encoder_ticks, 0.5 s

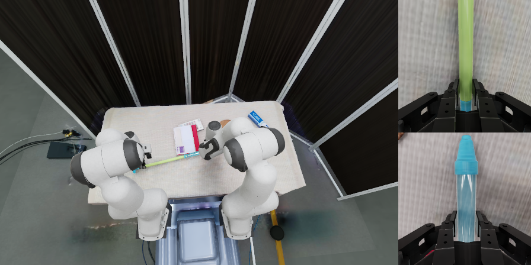R joints 10 13 9 -152 -7 164 56, 394 -108 29, 0 0 -100, -97 -25 0, 25. L joints 10 2 7 -166 1 158 46, 283 337 30, -17 -4 -99, -95 -24 17, 18. Camera -134 -10 1260, 47 -1 -88, -1 -100 1
2157,2193,2146,319,1963,3917,2685,25,2157,2067,2129,156,2062,3845,2577,18

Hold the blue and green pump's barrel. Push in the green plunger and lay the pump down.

2152,2159,2157,313,1985,3889,2670,0,2103,2025,2078,155,2025,3805,2507,0
